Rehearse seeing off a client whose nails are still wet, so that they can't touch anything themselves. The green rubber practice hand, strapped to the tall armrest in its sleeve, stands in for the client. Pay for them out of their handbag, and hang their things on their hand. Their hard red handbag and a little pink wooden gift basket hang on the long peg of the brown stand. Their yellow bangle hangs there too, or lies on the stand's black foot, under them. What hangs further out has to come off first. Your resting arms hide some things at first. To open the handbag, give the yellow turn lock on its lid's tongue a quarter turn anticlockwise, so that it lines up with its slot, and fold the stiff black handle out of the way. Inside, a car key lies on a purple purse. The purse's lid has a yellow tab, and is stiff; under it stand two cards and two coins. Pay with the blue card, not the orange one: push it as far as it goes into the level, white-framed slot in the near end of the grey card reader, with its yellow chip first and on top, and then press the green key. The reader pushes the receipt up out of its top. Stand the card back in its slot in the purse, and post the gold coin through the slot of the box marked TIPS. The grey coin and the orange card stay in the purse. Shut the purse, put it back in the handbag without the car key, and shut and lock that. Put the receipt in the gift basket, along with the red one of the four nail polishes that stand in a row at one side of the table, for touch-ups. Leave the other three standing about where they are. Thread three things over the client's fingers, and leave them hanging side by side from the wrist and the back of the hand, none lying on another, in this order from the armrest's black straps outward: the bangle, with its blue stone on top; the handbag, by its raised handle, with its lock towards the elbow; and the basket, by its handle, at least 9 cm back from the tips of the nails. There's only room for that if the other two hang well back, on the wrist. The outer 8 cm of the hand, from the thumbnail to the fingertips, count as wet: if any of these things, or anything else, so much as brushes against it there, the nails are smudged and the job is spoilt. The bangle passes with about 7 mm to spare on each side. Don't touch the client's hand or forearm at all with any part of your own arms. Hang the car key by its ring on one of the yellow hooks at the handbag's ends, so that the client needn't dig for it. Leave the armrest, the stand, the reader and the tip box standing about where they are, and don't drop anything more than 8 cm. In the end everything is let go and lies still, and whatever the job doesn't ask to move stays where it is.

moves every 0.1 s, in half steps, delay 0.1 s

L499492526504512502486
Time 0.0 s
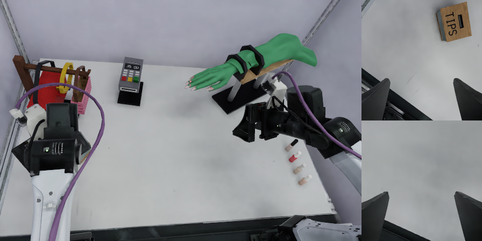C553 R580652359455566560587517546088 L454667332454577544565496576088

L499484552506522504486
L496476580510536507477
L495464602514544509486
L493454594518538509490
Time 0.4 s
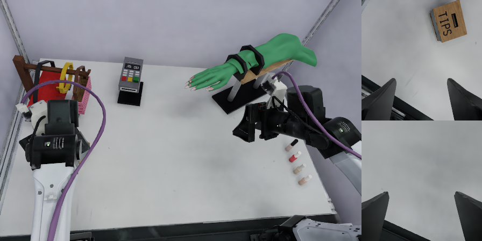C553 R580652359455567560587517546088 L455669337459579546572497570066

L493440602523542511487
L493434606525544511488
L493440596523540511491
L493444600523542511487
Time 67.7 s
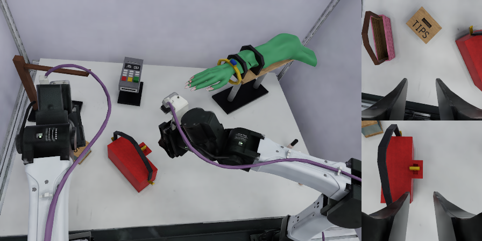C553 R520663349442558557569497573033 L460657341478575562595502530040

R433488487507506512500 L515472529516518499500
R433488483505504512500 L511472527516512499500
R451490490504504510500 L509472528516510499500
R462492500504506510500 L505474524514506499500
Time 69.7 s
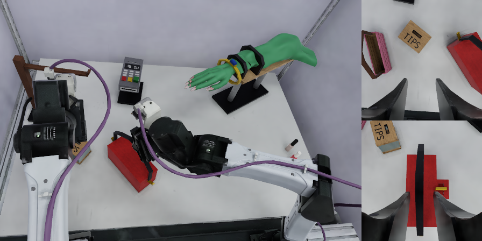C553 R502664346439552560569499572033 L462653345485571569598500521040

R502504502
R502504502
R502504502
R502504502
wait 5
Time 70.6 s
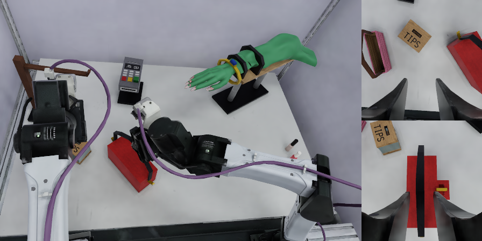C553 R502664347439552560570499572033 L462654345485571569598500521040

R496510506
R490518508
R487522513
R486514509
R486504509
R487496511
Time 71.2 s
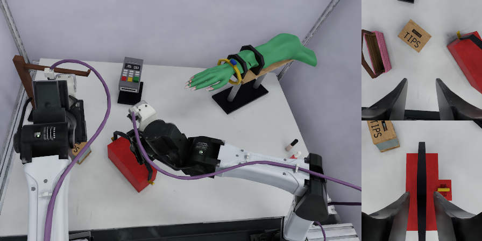C553 R501669347441555559570498572033 L462654345485571569598500521040

R483492513502498506500
R483494517502498506500
R483498517
R487496511
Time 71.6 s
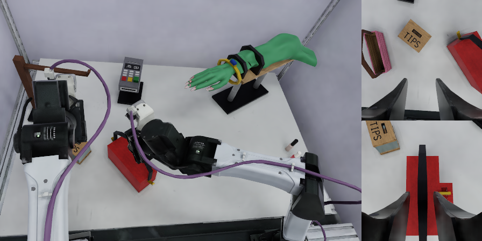C553 R500670349441554560570498571033 L462654345485571569598500521040

R488492507
R490488502500496504500
R492486502500496504500
R492486502500496504500
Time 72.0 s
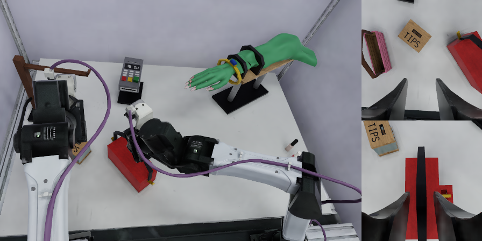C553 R499670349441553560571498571033 L462654345485571569598500521040

R494490500
R496494500
R496496500
R498496500
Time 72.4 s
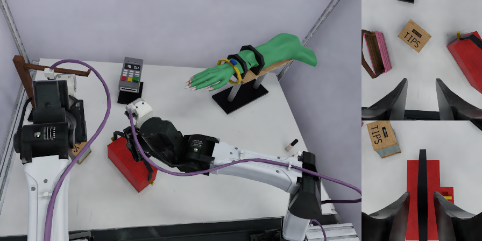C553 R498670350440553560570499572033 L462654345485571569598500521040

hold
hold
hold
R500498500500500500467
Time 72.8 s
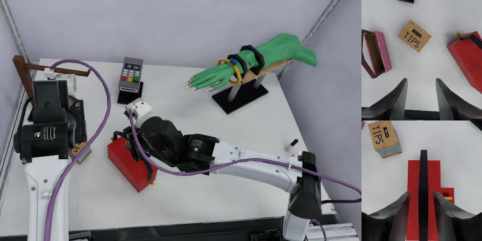C553 R498669349439553559569499572033 L462654345485571569598500521040

R500498500500500500467
R500498500500500500479
R500498500500500500489
R500500500500500500489
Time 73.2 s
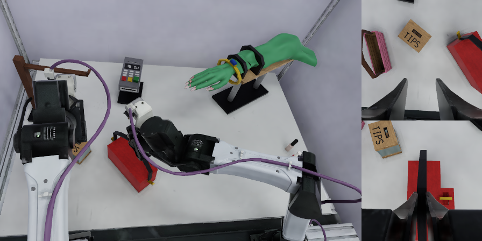C553 R498669350439553559569499572012 L462654345485571569598500521040

R500500500500500500489
R502470500
R502442500
R530440493502490500490
R559446487502482502490
R571466484502480500490
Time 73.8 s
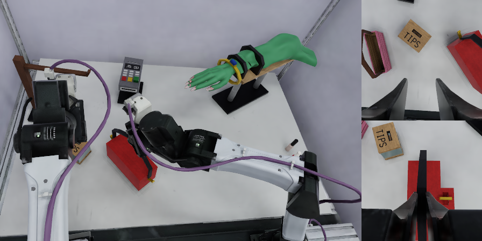C553 R499666349438554557567499574012 L462654345485571569598500521040

R587466480502474504490
R585454476504470510490
R591460468505466512490
R565458473507472514490
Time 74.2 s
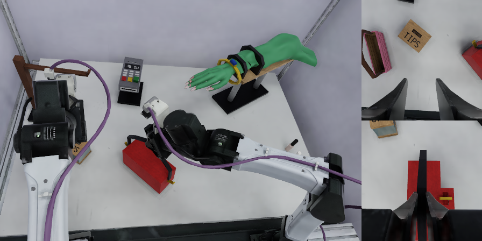C553 R512667348436558549560498580012 L462654345485571569598500521040

R559460473507470514490
R559466473507466514490
R577476470505462512490
R565476475504470510490
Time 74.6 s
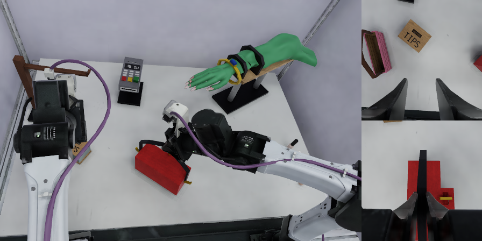C553 R525665345428558539547499588012 L462654345485571569598500521040

R563472473507468512490
R564478465506464510490
R580494456502460506490
R564494461502466506490
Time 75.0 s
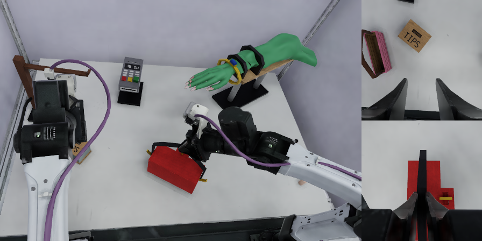C553 R536663343422555530536499593012 L462654345485571569598500521040

R566494463502466506490
R560498459502464504490
R562508455500464502490
R558508457498468500490
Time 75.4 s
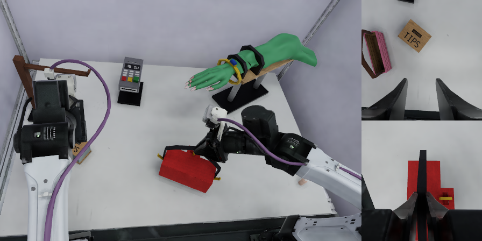C553 R546661342419553522526499597012 L462654345485571569598500521040

R546508460498472500490
R534516460498474500490
R526522461496476500490
R522526463496480502490
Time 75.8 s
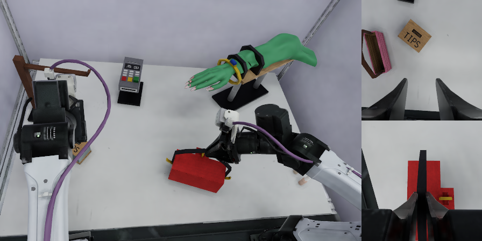C553 R552661340417554516518498598012 L462654345485571569598500521040

R520524467496482502490
R518520469498484504490
R517516471498486504490
R517514471498486504490
